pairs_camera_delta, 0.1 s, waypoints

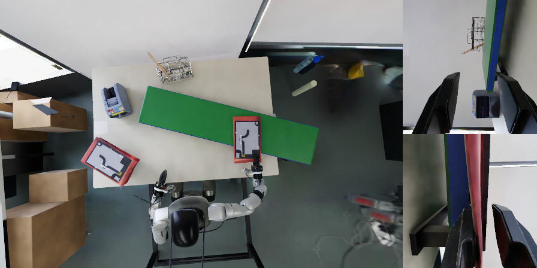R 327 133 1099, -11 -99 5, 0 -5 -100, 17. L -214 221 1049, 24 -97 6, -1 6 100, 39. Camera 1199, 0 -6 -100

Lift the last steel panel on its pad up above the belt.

R: position x=+0 y=+1 z=+3 rotation rx=-0.5 ry=-0.4 rz=+0.3 grip=-17 | L: position x=+1 y=+0 z=+0 rotation rx=+0.0 ry=+0.1 rz=+0.2 grip=+1
